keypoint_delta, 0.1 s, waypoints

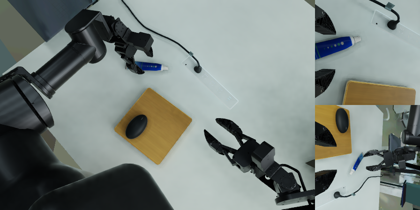R 173 744 124, -60 43 67, 73 -5 68, 45. L -47 881 405, 43 89 -12, -44 9 -90, 66. Camera 957, 0 97 26, 100 0 0

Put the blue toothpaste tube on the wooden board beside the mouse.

R500499501504501502497501496 L500503503509497503496500500
